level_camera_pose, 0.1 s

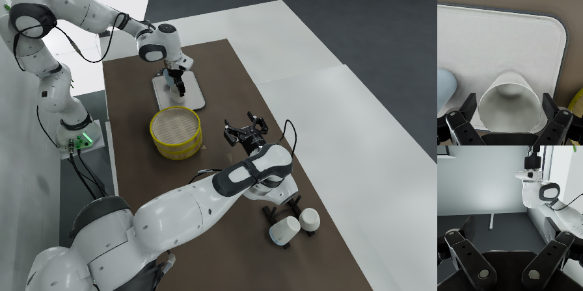R 67 706 597, -40 0 92, -92 -1 -40, 88. L -196 923 954, 2 100 2, 40 1 -92, 88. Camera 1003, 0 83 56, 100 0 0
R517676399460500592408499460088 L451731489502600502540501408088

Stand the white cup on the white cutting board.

R517676399460500592408499460089 L450717488501600502540501408089
